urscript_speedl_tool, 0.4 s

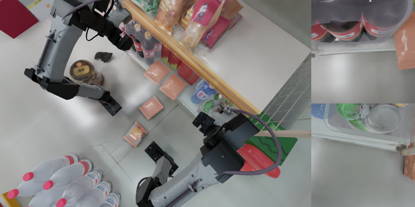R 237 534 25, 31 89 33, 79 -6 -60, 94. L -147 504 421, 36 87 35, 69 1 -73, 94. Camera 939, 1 98 22, 100 -1 0

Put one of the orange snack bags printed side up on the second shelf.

speedl(in_tool([-0.008, -0.199, 0.120, -0.09, 0.17, -1.09]), a=5) # right
rq_move(47) # right
speedl(in_tool([0.000, 0.000, 0.000, 0.00, 0.00, 0.00]), a=5) # left
rq_move(0) # left
